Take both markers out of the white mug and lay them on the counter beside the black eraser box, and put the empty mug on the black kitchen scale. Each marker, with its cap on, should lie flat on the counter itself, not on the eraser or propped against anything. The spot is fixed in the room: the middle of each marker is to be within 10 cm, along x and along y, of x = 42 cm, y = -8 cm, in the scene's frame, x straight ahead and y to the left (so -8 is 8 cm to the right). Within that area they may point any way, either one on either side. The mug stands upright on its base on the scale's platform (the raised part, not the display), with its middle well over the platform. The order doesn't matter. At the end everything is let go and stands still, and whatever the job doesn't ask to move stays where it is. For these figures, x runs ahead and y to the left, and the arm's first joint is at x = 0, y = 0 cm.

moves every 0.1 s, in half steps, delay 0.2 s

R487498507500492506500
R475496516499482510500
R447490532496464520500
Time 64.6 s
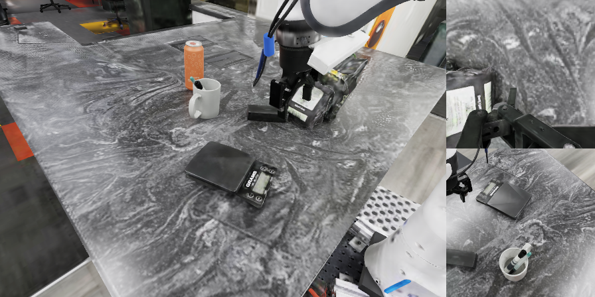C540 R549576380521598506426520436087e624480302

R428486542496450530500
R409482551493440538500
R399480556493434540500
R393480559493430542500
R390480563493428542500
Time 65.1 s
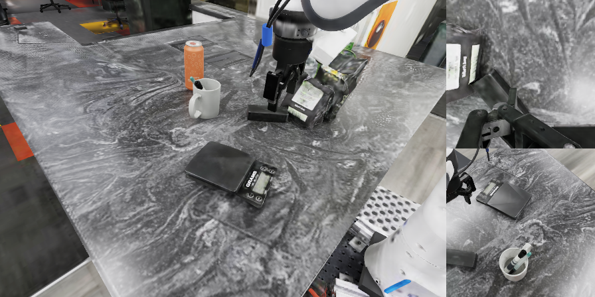C540 R538574387503600508445508417087e624479305

R388480565493426542500
R386478567495426542500
R386478571497426542487
R384476573497426542487
R383476575499428542476
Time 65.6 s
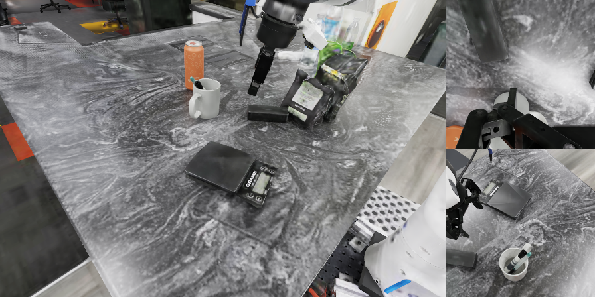C540 R518570397472596496492493401080e616479317

R383476577499428542486
R385476575499428540477
R386476573499428538485
R394482567499434534483
R403488562500442530489
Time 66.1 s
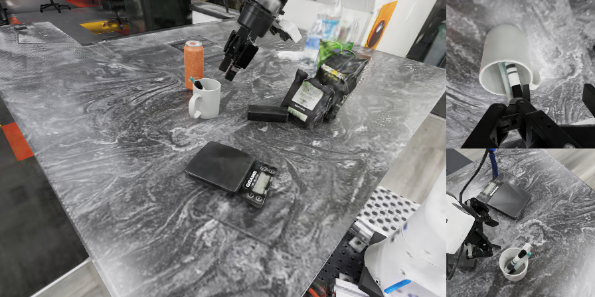C540 R502566407454586478532493406055e602481328

R422500548500456522492
R439508537501468516500
R460504525501480510500
R475496514501488508500
R487488509501494506500
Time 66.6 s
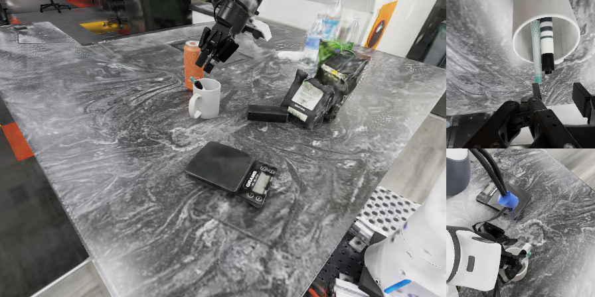C540 R489567413451580465556498417041e586487338

R494484505500496506500
R496484504500496506500
R496488504500498506500
R498492504
R498496502
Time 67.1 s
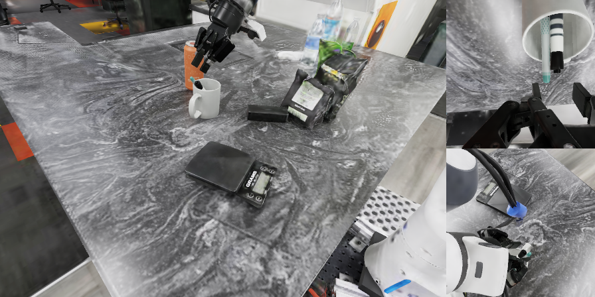C540 R487566414450579465558500418041e584488339

hold
hold
hold
hold
hold
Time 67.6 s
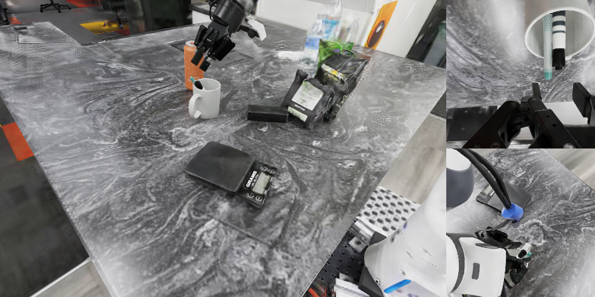C540 R487566414450579464558500419041e584488340

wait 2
R485522491
R469542481500498500500
R460556477
R458562478
R471548488
R486528495
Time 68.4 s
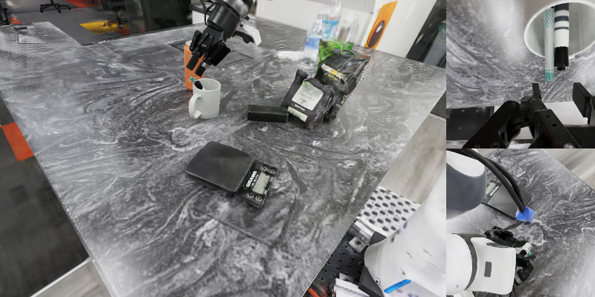C540 R482571411450578462559499420041e582489340

R496512500504502500493
R500502500504502500493
R500500500504502500491
hold
R500500498504502500493
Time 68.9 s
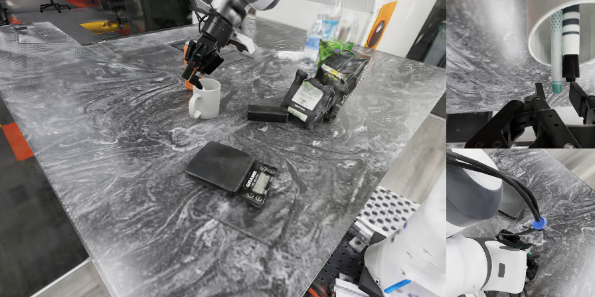C540 R481574411451578462560498420033e580491341

R502500496
R504500494502502500493
R506498495
R508498495500500500476
R506496497500500500478
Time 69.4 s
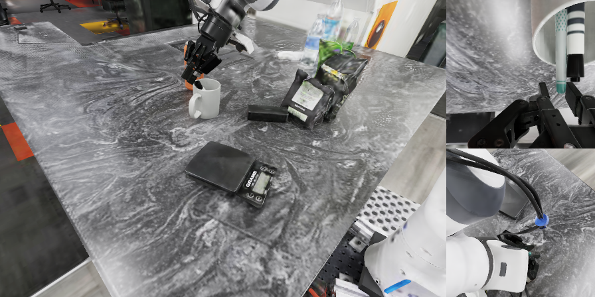C540 R480575411450579464559500419023e580490340

R504498498500500500481
R502500500500500500490
R500502500500500500492
R498502502500500500492
R498502502500500500492
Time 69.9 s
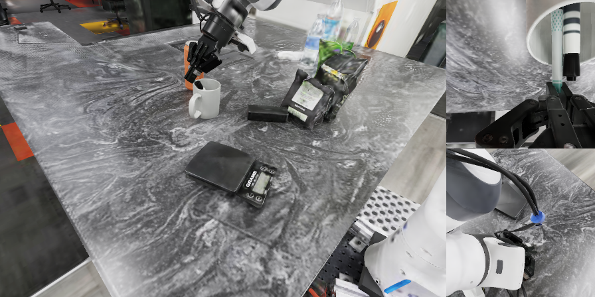C540 R481574411450579464559500419009e581489340

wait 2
R496478500
R494454500
R492414497
R490380495
R497376492499502492492
R503386492499504486492
R513428491502512474492
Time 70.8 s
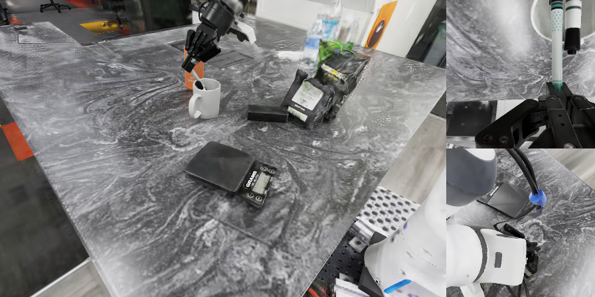C540 R479561410448578465559503419009e583488338

R521466492505518464492
R531506489508530451492
R537530487513538441492
R543544490518546433492
R549550488520550431492
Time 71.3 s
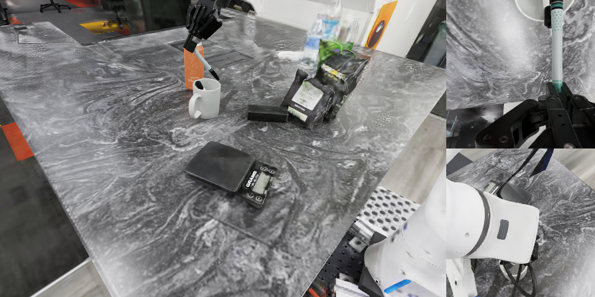C540 R483554408461588473549495413009e586486334

R563562485522552432492
R579572487522554432492
R604590483521550438492
R622604480519548441492
R632610479516540451492
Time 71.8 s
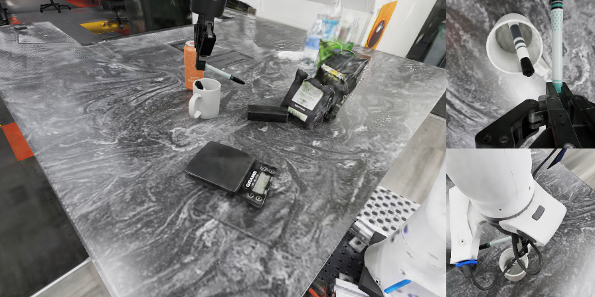C540 R494568404500600493517493402009e585485330

R634608479513534459492
R612594483512526473492
R589582487510520481492
R563564493509516489492
R544552498509512491492
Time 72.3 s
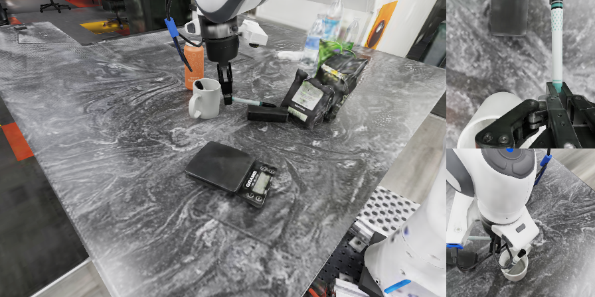C540 R513589399521598496501496400009e586484329

R530546502509510493492
R522546506508508495492
R515544509508508495492
R511544513508506495492
R507530515508506495492
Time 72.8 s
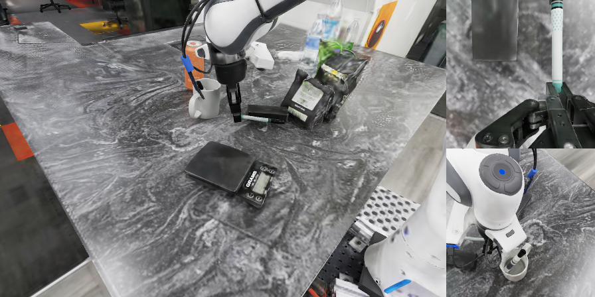C540 R518598398523597496499497400009e586484329

R505518516506506495492
R503506516506506497492
R503500516506506497492
R503500516506506497492
R503500516506506497492
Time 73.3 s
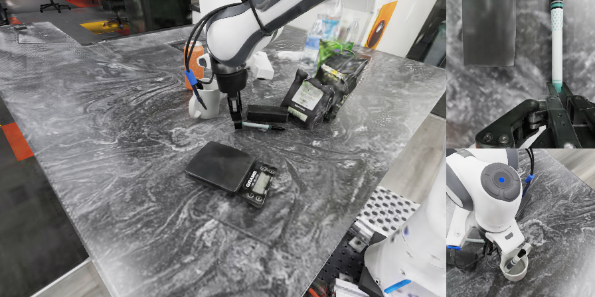C540 R518601397523597497498497400009e585485329

R503500514506506497492
R501500512504504496492
R499500510
R497500508
R498500506
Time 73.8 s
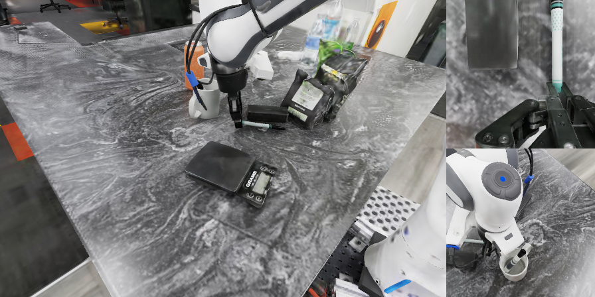C540 R519602399525597499496500400009e585485329

R498498506
hold
hold
hold
R500498496
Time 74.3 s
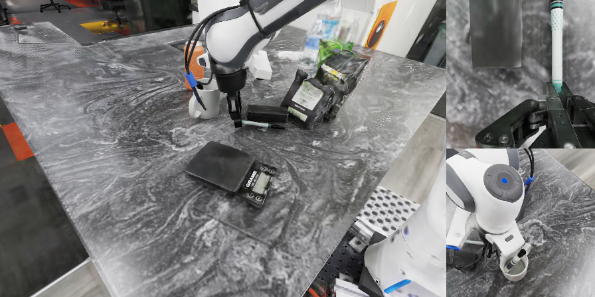C540 R518602400525597499495501400009e584485329

R502500494
R502500496
R502498496
R502498498
R502498498
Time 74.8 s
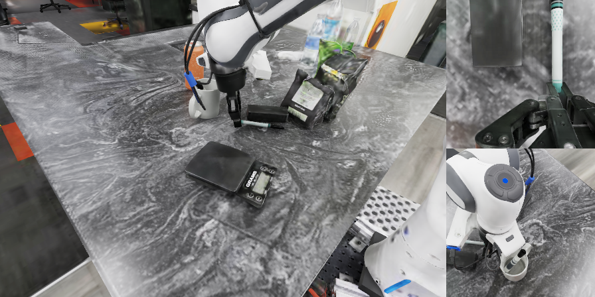C540 R518602400525597499495500400009e584485329

hold
hold
R500498500500498500515
R500498500500498500515
R500476500500498502515
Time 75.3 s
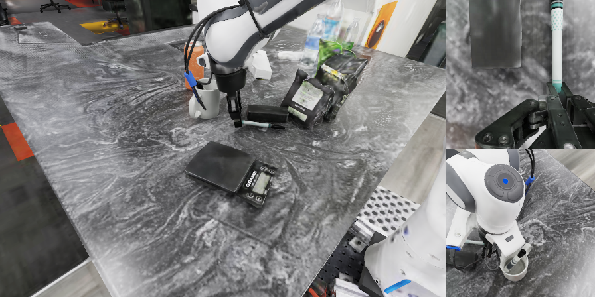C540 R519601399525597499495500400009e584485329

R500454500500498502506
R496424502497492512500
R494400501494486520500
R488396501489476535500
R484400501484470549500
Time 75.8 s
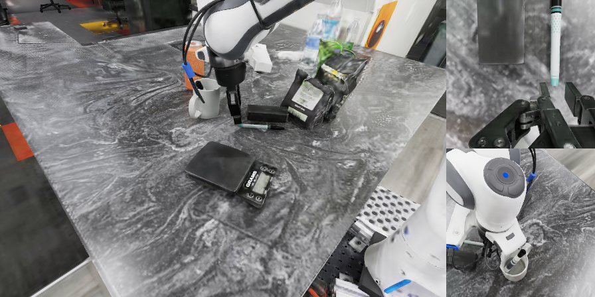C540 R517594401523597500498500400024e588484329

R476410498479462560500
R472418502478458568500
R459430511478456572500
R450438520480456575500
R431450536482456573510
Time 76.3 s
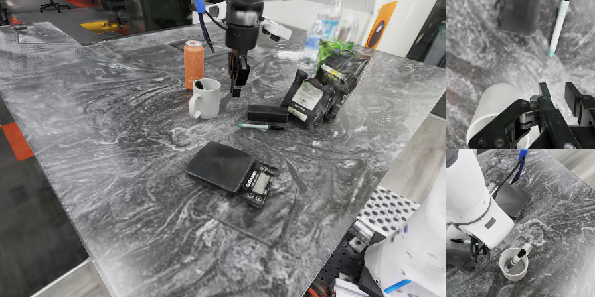C540 R512575403492599489522491403024e598481328

R413458553484456571510
R405470560487460563512
R400486564488464553500
R413506553493474538506
R426520540496482526500
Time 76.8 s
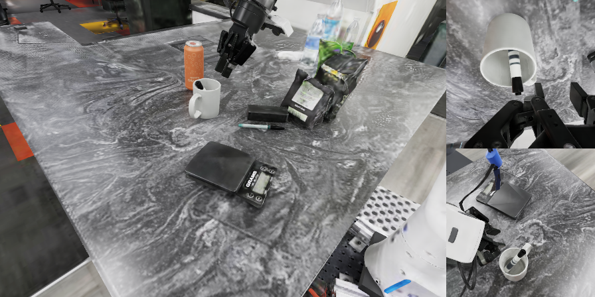C540 R499565409455584469552496414039e595483332

R448518526499490516500
R467510515499494510500
R481498510499498508500
R487494509500498506500
R491492507500500506500
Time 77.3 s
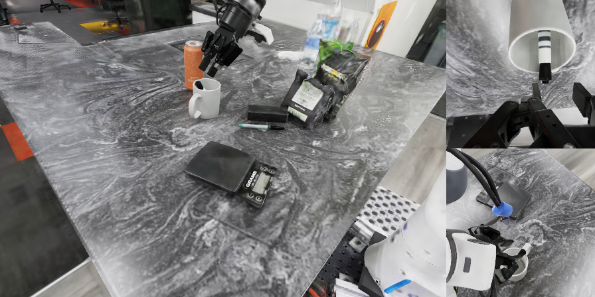C540 R492568413452580465557498418041e587486337

R491496507500500506500
R494500505
R496504504
R498504502
R498502502
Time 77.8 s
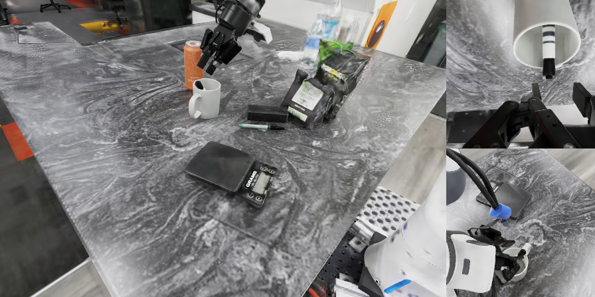C540 R491568413450579465557500418041e586487338

hold
hold
hold
hold
hold
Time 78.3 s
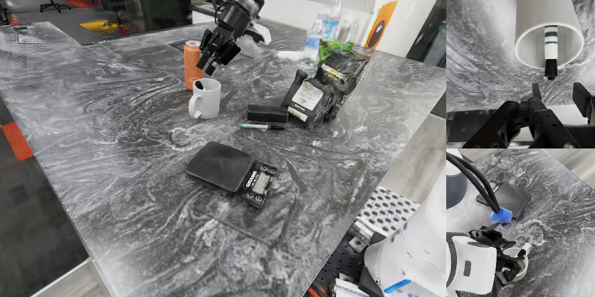C540 R491568414450579465557500418041e585487338

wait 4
R485522487500504500500
R472544476500506500500
R462558469500508500500
R460566469502510500500
R474550476502508500500
R487530485502508500500
R497512494502506500495
R500502498502506500495
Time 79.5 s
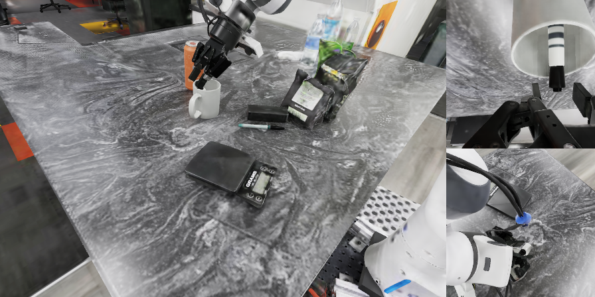C540 R485577409449579465555499417041e583488337

R500500498502506500493
hold
R500500494
R501498490
R503496490
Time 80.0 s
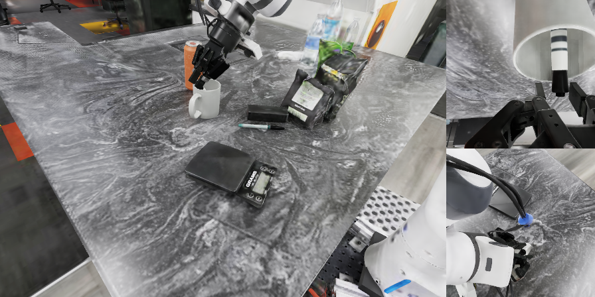C540 R485577410448579467554500416033e583488337

R502496494
R504496498500500500467
R504498500500500500467
R502500502500498500471
R502502502500498500480
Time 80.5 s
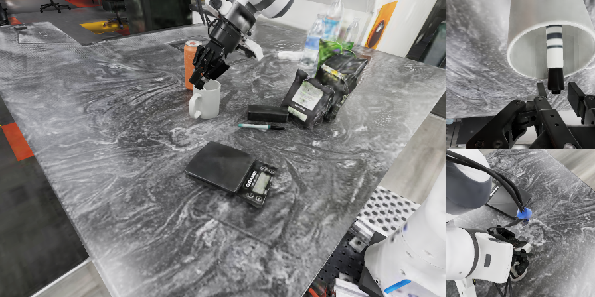C540 R485576409448579467553500415019e584487336

R500502504500498500484
R500502504500498500484
R500502504500498500484
R500502504
R500502502
R500502504
R500502502
R500502502
R500502502
R500502502
R500502504
R500502504
R500502504
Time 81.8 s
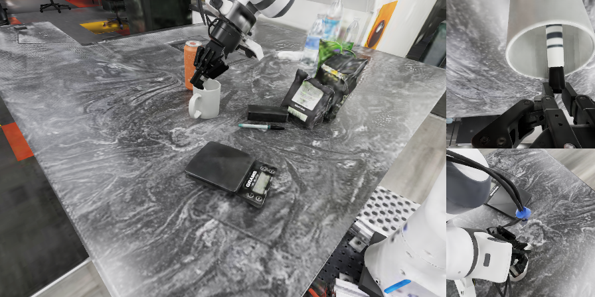C540 R485576409448578467553500415017e584487336

R500502504
R500502502
hold
hold
hold
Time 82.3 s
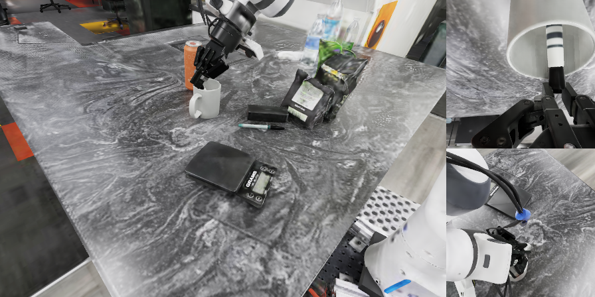C540 R485576409448578467554500416017e584487337

R498480500
R496456500
R492414495
R493380491
R497372488500504494490
R503376484501508490490
R514416481504514478490
R522454480507520468490
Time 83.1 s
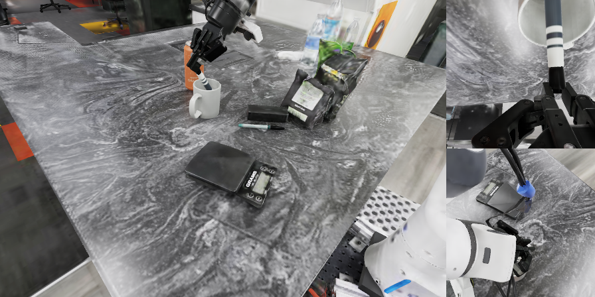C540 R483561410448579468554501416017e586486336

R530496476512528451490
R534522475517534441490
R541542471522540434490
R545552472524542432490
R558570459526544432490
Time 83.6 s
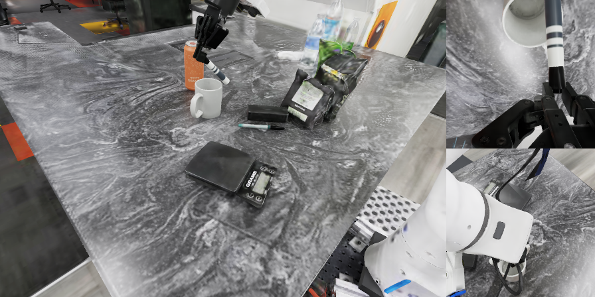C540 R490561408472594480541493409017e588485332

R573588444526544432490
R588604429523540438490
R597610418521536444490
R589604423518528457490
R578594430515524467490
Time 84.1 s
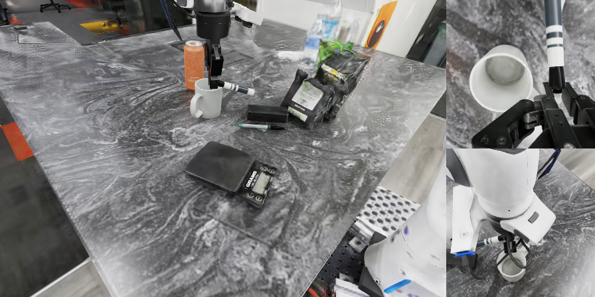C540 R501578400512599496516494401017e585485329

R558574449512518479490
R539560463511514489490
R524552478510510495490
R515550483510506499490
R509548487510504501490
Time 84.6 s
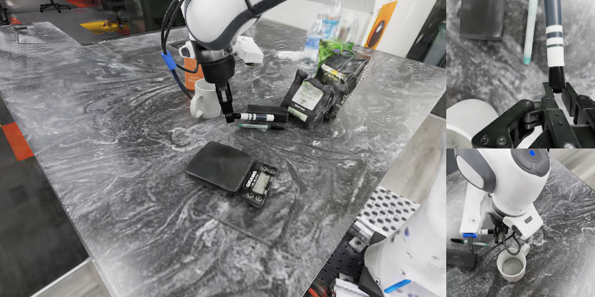C540 R512595391529596498506496400017e583485327

R503546488508504501490
R501530490508504501490
R499514492508504503490
R497502494508504503490
R497496492508504505490
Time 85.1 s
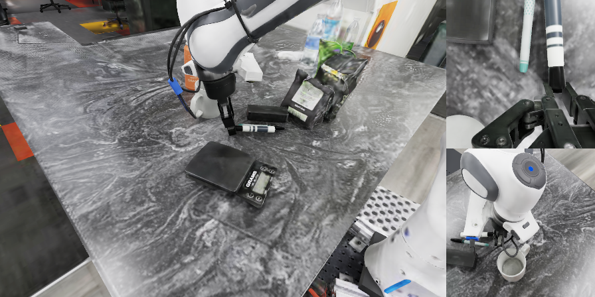C540 R514602390531595498505497400017e581486327

R497494492508504505490
R499494492508504505490
R501494490506502502490
R503494490
R505494492
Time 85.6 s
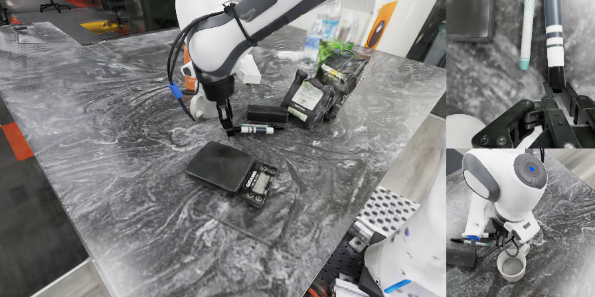C540 R513602390530595501504499400017e581486327

R506494499
R506496502
R504498504
hold
hold
